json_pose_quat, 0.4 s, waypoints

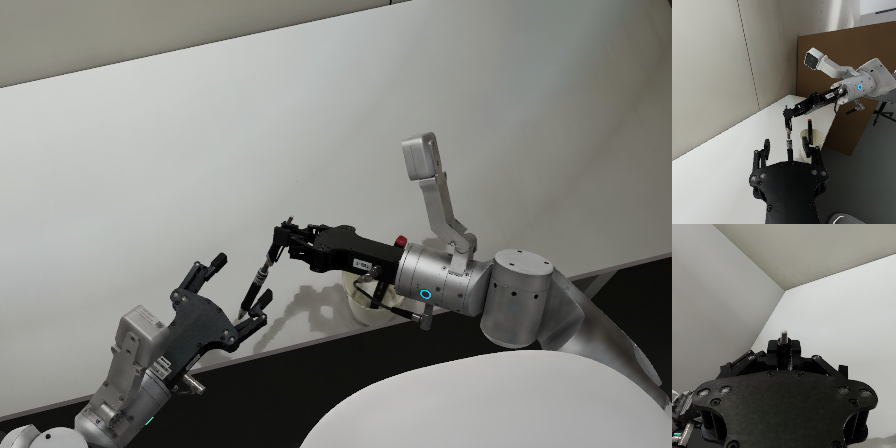R 453 60 249, 51 84 -20, 51 -48 -71, 11. L 414 123 226, 66 -75 -12, -75 -66 1, 61. Camera 106 70 1125, 37 -7 -93, -18 -98 0
{"right": {"position": [0.453, 0.060, 0.249], "rotation": [0.502, -0.769, -0.082, -0.386], "gripper": 0.011}, "left": {"position": [0.414, 0.123, 0.226], "rotation": [0.276, 0.683, -0.305, 0.604], "gripper": 0.061}}

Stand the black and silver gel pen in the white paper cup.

{"right": {"position": [0.427, 0.021, 0.263], "rotation": [0.400, -0.725, -0.284, -0.483], "gripper": 0.000}, "left": {"position": [0.395, 0.145, 0.241], "rotation": [0.272, 0.686, -0.306, 0.601], "gripper": 0.070}}
